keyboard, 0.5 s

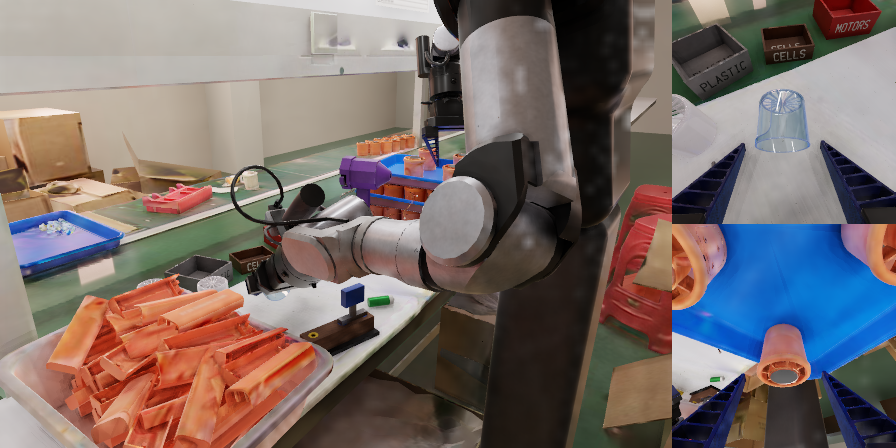R 284 244 1113, 4 94 -33, 99 1 13, 81. L -112 408 785, -36 60 72, 89 0 45, 81. Camera 439, 0 34 94, 100 1 0

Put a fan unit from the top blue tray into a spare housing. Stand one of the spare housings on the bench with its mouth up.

R> f2 s1 x69 L> a4 f5 w7 x55
